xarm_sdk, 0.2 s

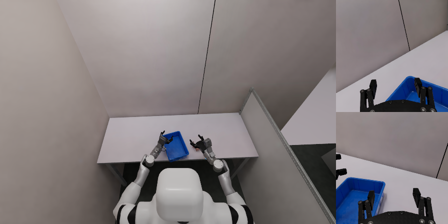R 533 -137 197, 88 47 -7, 48 -88 8, 72. L 582 72 183, 88 -48 -6, -48 -85 -21, 71. Camera -99 36 1222, 66 3 -75, 1 -100 -3
right.set_servo_cartesian([532.9, -136.6, 196.8, 132.0, -83.7, 76.5])
right.set_gripper_position(843)
left.set_servo_cartesian([581.5, 72.0, 183.3, -107.0, -77.4, -102.1])
left.set_gripper_position(836)

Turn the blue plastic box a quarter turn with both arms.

right.set_servo_cartesian([524.3, -123.1, 193.4, 151.5, -78.4, 64.1])
right.set_gripper_position(767)
left.set_servo_cartesian([588.8, 75.1, 177.7, -124.9, -76.6, -85.6])
left.set_gripper_position(760)
